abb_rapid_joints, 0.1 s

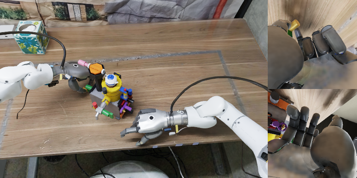R joints -33 -46 -47 -77 -83 62 -42, 335 -23 47, -52 61 -60, 34 79 51, 59, tips -67 129 239, -68 202 238, -92 134 186, -105 129 163, -107 127 139. L joints 4 48 71 -68 28 -31 -11, 581 166 36, -1 4 -100, 87 -49 -3, 12, tips -67 150 216, -67 174 217, -36 153 135, -15 153 131, 1 157 123. Camera 23 -17 876, 55 -3 -84, -5 -100 0
T_ROB_R: MoveAbsJ [-32.8,-46.2,-46.5,-77.3,-82.8,61.6,-42.0], vmax, fine, tool0;
T_ROB_R: g_MoveTo 58.7;
T_ROB_R: Set_thumb [-67.2,128.8,239.2];
T_ROB_R: Set_index [-67.8,201.7,237.6];
T_ROB_R: Set_middle [-91.8,134.0,185.8];
T_ROB_R: Set_ring [-105.1,129.3,162.5];
T_ROB_R: Set_little [-107.3,127.3,138.9];
T_ROB_L: MoveAbsJ [4.3,48.3,70.9,-67.9,28.4,-31.3,-11.4], vmax, fine, tool0;
T_ROB_L: g_MoveTo 12.3;
T_ROB_L: Set_thumb [-67.4,149.8,216.5];
T_ROB_L: Set_index [-66.9,173.8,217.2];
T_ROB_L: Set_middle [-35.6,153.0,135.1];
T_ROB_L: Set_ring [-15.1,153.5,130.7];
T_ROB_L: Set_little [1.2,157.3,123.1];

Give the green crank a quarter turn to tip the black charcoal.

T_ROB_R: g_MoveTo 60.4;
T_ROB_R: Set_thumb [-67.4,129.3,239.1];
T_ROB_R: Set_index [-68.1,201.1,237.5];
T_ROB_R: Set_ring [-105.0,129.3,162.4];
T_ROB_L: MoveAbsJ [4.1,48.3,70.9,-68.9,29.1,-31.1,-11.7], vmax, fine, tool0;
T_ROB_L: g_MoveTo 0.0;
T_ROB_L: Set_thumb [-67.7,149.2,216.7];
T_ROB_L: Set_middle [-35.6,153.1,134.9];
T_ROB_L: Set_little [1.2,157.2,123.2];
